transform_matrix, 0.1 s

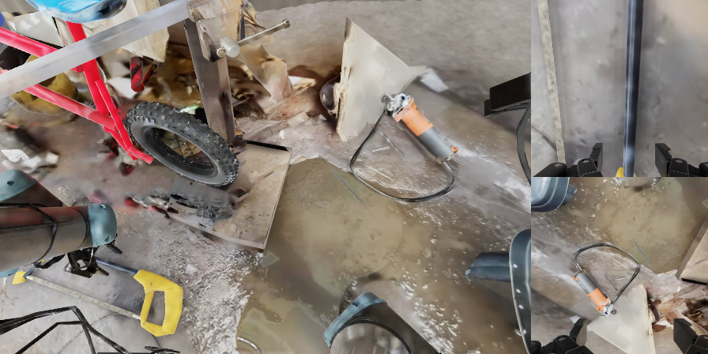R 372 -341 525, 47 -1 -88, 0 100 -1, 88. L 282 406 49, -22 -28 -94, 95 -26 -14, 56. Camera 79 -2 850, 50 1 -87, 1 -100 -1
right matrix: -0.884 -0.002 0.467 0.372 -0.007 1.000 -0.009 -0.341 -0.467 -0.011 -0.884 0.525; gripper: 0.088
left matrix: 0.204 0.955 -0.216 0.282 0.925 -0.260 -0.278 0.406 -0.321 -0.143 -0.936 0.049; gripper: 0.056

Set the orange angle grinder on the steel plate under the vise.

left matrix: 0.204 0.955 -0.215 0.285 0.925 -0.260 -0.276 0.409 -0.320 -0.142 -0.937 0.072
